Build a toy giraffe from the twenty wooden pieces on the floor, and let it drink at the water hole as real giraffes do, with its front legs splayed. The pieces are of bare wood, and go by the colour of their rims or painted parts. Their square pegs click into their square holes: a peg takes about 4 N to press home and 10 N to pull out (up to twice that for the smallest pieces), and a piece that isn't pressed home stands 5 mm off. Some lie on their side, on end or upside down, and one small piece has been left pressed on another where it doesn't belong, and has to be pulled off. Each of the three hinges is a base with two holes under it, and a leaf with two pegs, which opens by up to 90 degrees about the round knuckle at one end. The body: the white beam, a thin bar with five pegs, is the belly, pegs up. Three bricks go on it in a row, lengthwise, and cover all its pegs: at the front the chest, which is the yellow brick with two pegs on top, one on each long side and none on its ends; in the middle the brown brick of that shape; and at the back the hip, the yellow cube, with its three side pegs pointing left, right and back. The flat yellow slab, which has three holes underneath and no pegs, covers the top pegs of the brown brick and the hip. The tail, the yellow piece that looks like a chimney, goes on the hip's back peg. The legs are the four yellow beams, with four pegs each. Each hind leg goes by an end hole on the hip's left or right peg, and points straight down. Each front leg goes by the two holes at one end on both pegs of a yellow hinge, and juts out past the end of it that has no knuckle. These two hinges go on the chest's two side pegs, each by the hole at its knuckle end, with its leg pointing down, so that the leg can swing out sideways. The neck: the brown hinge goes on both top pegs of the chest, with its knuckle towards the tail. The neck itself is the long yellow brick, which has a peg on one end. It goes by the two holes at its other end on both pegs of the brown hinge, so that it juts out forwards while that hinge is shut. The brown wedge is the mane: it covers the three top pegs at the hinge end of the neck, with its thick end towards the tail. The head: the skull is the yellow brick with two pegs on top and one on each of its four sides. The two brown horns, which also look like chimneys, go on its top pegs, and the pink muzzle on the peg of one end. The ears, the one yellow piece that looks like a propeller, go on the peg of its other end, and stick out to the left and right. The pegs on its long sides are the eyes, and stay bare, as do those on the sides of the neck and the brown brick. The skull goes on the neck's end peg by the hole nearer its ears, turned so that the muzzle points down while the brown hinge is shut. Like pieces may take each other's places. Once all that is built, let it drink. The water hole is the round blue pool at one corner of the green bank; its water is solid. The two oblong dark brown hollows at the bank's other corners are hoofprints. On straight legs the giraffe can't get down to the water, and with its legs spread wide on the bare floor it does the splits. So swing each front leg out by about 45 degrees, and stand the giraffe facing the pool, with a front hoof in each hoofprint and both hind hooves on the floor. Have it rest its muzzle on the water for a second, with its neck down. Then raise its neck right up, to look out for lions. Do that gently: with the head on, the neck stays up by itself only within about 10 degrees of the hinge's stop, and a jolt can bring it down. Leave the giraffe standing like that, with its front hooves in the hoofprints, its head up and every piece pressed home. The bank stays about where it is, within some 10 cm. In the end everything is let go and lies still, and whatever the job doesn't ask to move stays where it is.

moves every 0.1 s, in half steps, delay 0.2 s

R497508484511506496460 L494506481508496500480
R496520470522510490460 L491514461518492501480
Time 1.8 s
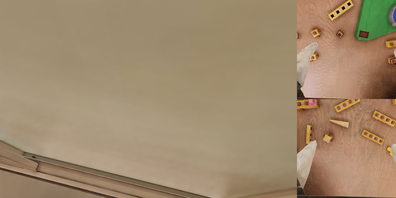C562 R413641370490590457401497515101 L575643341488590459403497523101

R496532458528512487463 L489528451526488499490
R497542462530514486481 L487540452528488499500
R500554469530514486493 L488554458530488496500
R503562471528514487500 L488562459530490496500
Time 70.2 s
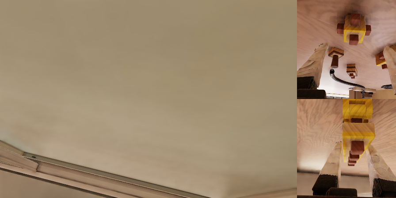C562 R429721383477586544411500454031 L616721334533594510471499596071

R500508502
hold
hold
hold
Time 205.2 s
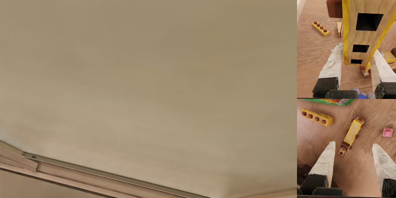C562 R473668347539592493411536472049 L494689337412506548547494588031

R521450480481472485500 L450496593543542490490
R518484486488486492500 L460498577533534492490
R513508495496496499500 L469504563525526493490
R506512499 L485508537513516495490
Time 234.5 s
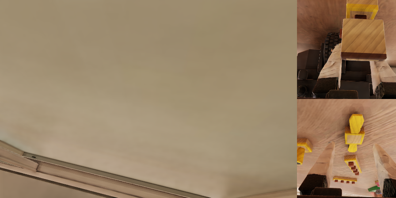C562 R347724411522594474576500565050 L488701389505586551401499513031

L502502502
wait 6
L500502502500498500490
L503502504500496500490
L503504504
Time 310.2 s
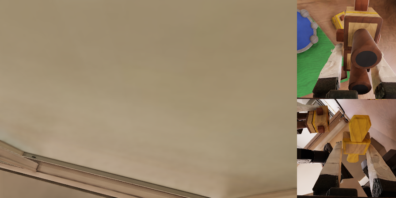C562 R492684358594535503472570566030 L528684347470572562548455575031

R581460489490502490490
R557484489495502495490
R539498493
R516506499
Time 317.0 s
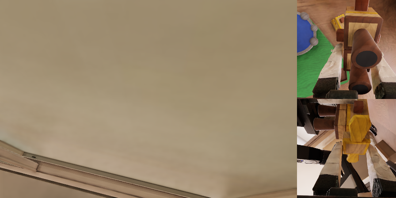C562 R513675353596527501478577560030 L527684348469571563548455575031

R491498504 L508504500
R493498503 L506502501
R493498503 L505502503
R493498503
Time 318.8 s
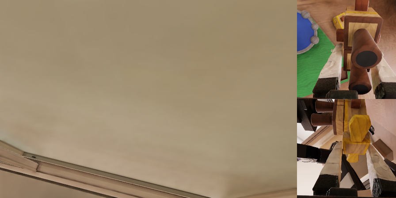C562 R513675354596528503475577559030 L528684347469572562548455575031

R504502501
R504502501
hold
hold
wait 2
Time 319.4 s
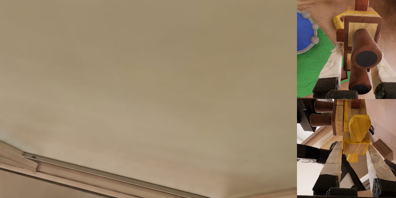C562 R513676354596528503475577559030 L528684347469572562548455575031

R500502500
R500504498
R502504498
hold
R502502500
hold
R502502500
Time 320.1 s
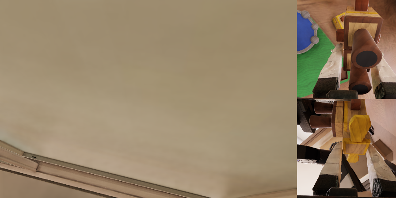C562 R514676354596528503475577559030 L528684347469572562548455575031

R504502499
R504502499
R504502499
R506504499
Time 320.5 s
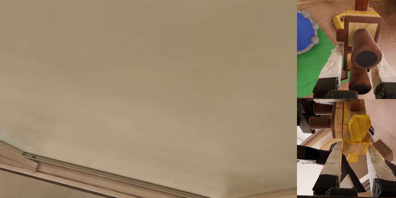C562 R514676354596528503475577558030 L528684347469572562548455575031

R508506499
R506504499
hold
hold
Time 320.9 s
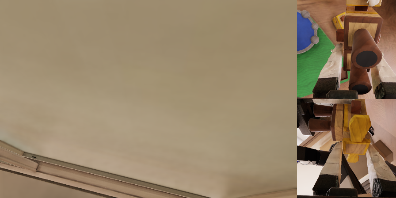C562 R515677354596528503475577558030 L528685347470572562548455576031

hold
R506504497 L488492500501498504490
R509506494 L478486500501498506490
R511506492500502500490 L476486502501498508490
R512504488 L472482505504498511490
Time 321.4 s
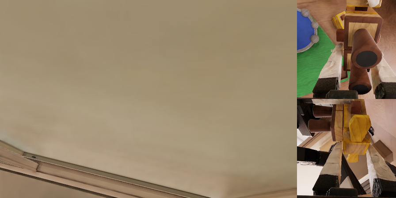C562 R516677353596529503475577559030 L528685347470573562547455576031

R510504488 L471480506504498511490
R508502488 L471480506505496513490
R506502489494504501490 L469480506505496515490
R506502489494504501490 L469480506507496515490
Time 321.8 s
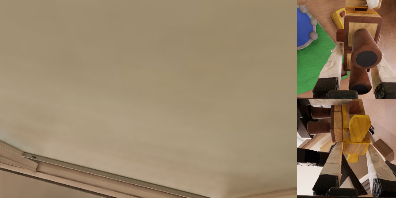C562 R517678354596529505475576560030 L529685347473574561547454576031

R502498489496504501490 L474484505507498513490
R497498493 L481486506506498511490
R495498495 L485490505504498509490
R493498495 L491492506503498507490
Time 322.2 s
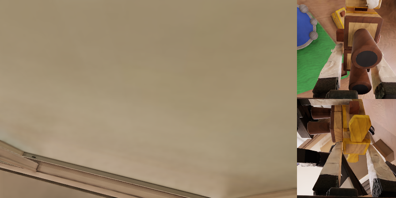C562 R517678353596528504475576560030 L529685347473574562547454576031

R491498496 L495496505503500506490
R489498498 L500500502502500502490
R490498500 L504502501
R492498501 L504502501
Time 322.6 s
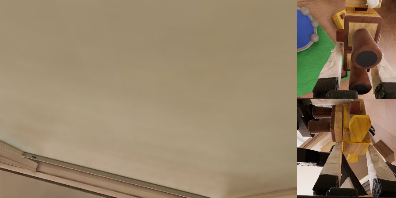C562 R516678353596528503476577560030 L529685347471573562547455576031

R494498501
R494498501
R494500501
R496500501
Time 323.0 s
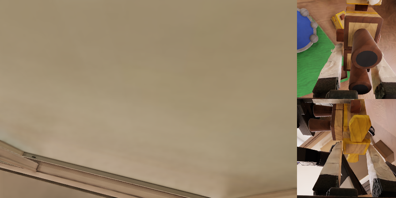C562 R516677354596528503476577559030 L529685347470572562547455575031

R496500501
hold
hold
hold
hold
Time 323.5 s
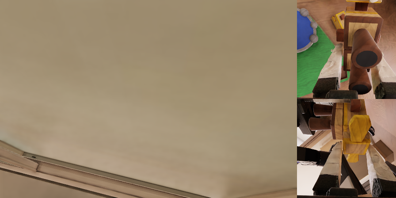C562 R515677354596528503476577559030 L529685347470572563548454575031

R513506492498504502490 L482488501501498504490
R524510487497506505490 L466480502502498510490
R524508485494508503490 L468480504502498510490
R517508484494506503490 L472480505504498511490
R514504487496504501490 L469478508505498513490
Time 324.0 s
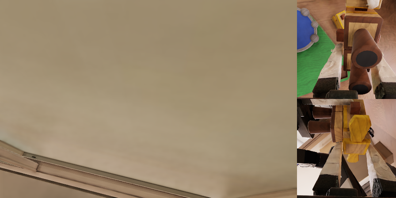C562 R516678353595530501475577559030 L528685347471573562547455576031

R509504484499496494490 L469478508505496513490
R507504482500488490490 L467478508505496515490
R505506481497492494490 L467478506505496515490
R506506480 L466478504505498515490
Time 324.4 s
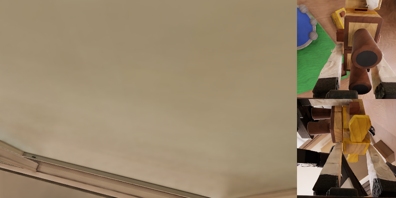C562 R517678354596527505475576560030 L529685347473574562546454576031

R510504486494508503490 L467478506507498515490
R512502490493512507490 L467478506505498515490
R507500495493510507490 L475482509505498513490
R504498497496504503490 L481486510506498511490
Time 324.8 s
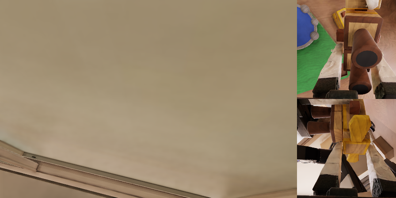C562 R517678353596526506475577559030 L529685347472574561546455576031

R501498496 L485490507506498509490
R499498496 L491492506503498507490
R498498498 L495496505503500504490
R496498499 L500498502
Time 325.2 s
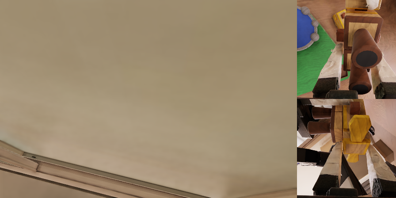C562 R516678353596528504475577559030 L528685347471573562547455576031

R496498499 L504502501502500500490
R498498500 L505502503
hold
hold
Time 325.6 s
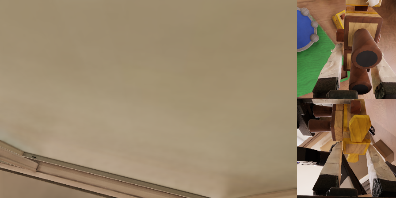C562 R516677353596528503476577559030 L529685347470573562547455576031

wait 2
R511504494499504504490 L480488502501500506490
R520508488495508505490 L466478504502498510490
R522506486493508503490 L467476506504498511490
R515504485494508503490 L467476508505498513490
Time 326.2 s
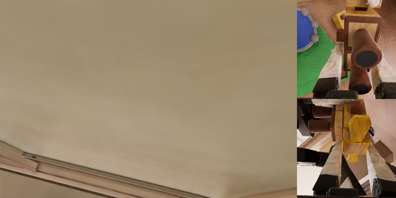C562 R516678353596529502475577559030 L529685347471573562547455576031

R512502486494506503490 L465476509507496515490
R509502482497496494490 L465476509507496517490
R506504480500488488490 L465476511507496517490
R506504478497492493490 L463476509507496517490
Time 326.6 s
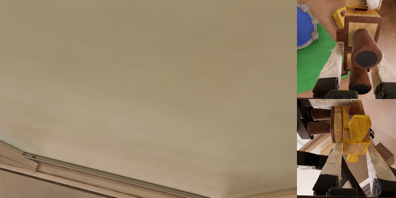C562 R517678353595530501475576560030 L529685347473574561547454576031

R506506478 L465476509507496515490
R509504484493508503490 L465476509507496517490
R512502488491512508490 L465476509507496517490
R506500491493510507490 L473482507507498513490
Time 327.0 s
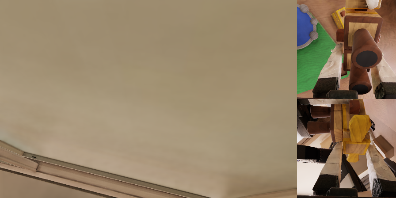C562 R517678353596525508475576560030 L529685347473574561546454576031

R503498493496506503490 L479486508506498511490
R499500494 L485490507506498509490
R497500496 L489492506505498507490
R497500496 L495496505
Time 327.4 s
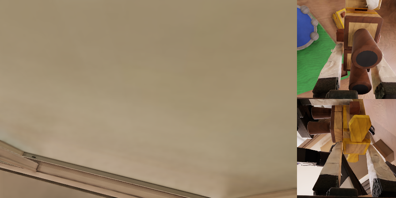C562 R516678353596528504476577559030 L529685347472574562547454576031

R498498498 L501500504500500502490
R496498499500500502490 L504502501
R496498499 L504502501500500500490
L502502500
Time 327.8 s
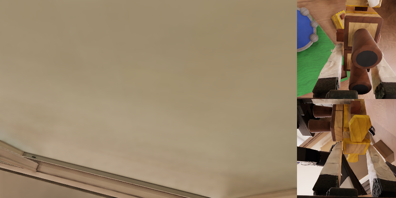C562 R516677353596528503476577559030 L529685347470572562547454576031

hold
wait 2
R511504492496504503490 L482488501501498506490
R520508486493508505490 L466478502502498510490
R520506488493508503490 L466478502502498510490
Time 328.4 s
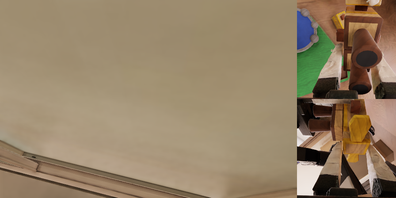C562 R516677353596529503475577559030 L528685347470572562547455576031

R515504485494508501490 L467478508505498513490
R512502488496506501490 L465476511507496515490
R508502486497496494490 L465476511507496515490
R505504483500488488490 L465476511507498515490
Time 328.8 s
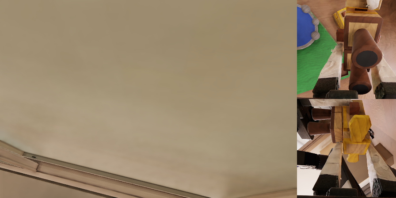C562 R517678353595531500475577559030 L529685346472575561546455576031

R506504478497492493490 L465476509507498517490
R506506478 L465478507507496517490
R510504486493508505490 L465478509507496515490
R512502490493512507490 L467478508507496515490
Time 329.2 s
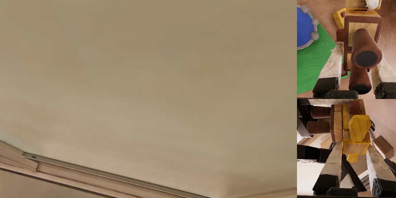C562 R516678353596525508475577559030 L529685347472574561546455576031

R507500493495510505490 L475482509507498513490
R503498495496504503490 L481486508506498511490
R499500496 L487490507506498509490
R497498496 L491494506503500507490
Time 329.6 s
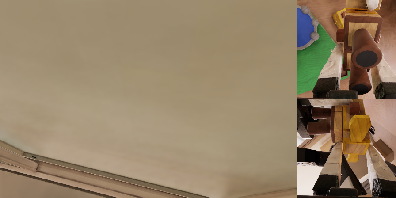C562 R516678353596528504475577559030 L529685347472574561546455576031

R497500496 L497496505
R498498498 L501500504502500502490
R496498501 L502502502
R494498503 L504502501502500500490
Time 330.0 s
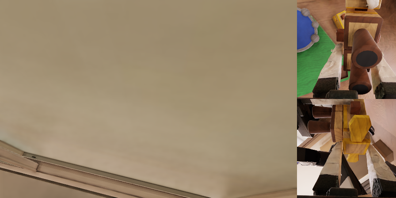C562 R516677353596528504475577559030 L528685347470573562547455576031

R496498503 L504502499
hold
hold
hold
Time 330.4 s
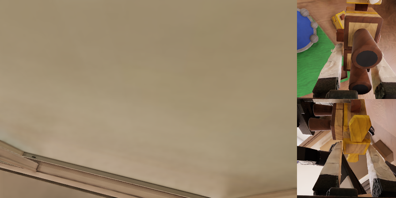C562 R516677354596528503475577559030 L529685347470572562548455575031

R507504497502500500490 L494496501500500502490
R514504497502498498490 L488492500501498504490
R518504497 L486492499
R513502495 L487492496
R511502494 L482490499501498508490
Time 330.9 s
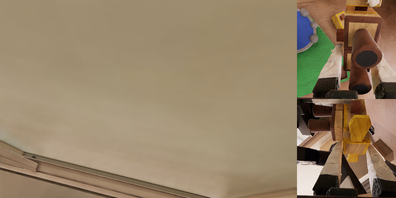C562 R516677354596528504475577559030 L529685347470572562547454575031

R509502492 L476486501502498510490
R511502492 L470484502502496512490
R510502490496502501490 L468482502502496512490
R510504488 L468480504502496512490
